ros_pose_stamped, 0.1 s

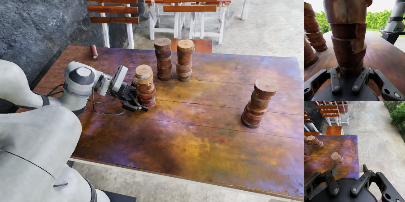R 349 -347 402, 50 -2 -87, -2 -100 1, 88. L 456 213 17, 0 -89 -45, -100 0 1, 74. Camera -97 -1 707, 62 22 -75, 23 -97 -10
right_pose: {position: {x: 0.3488, y: -0.3473, z: 0.4022}, orientation: {x: 0.966, y: -0.007, z: 0.257, w: 0.008}}
right_gripper: {position: 0.0878}
left_pose: {position: {x: 0.4565, y: 0.2134, z: 0.0166}, orientation: {x: 0.603, y: -0.601, z: 0.368, w: 0.373}}
left_gripper: {position: 0.0742}

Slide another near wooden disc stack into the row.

left_pose: {position: {x: 0.5062, y: 0.2431, z: 0.0188}, orientation: {x: 0.623, y: -0.561, z: 0.406, w: 0.364}}
left_gripper: {position: 0.0336}
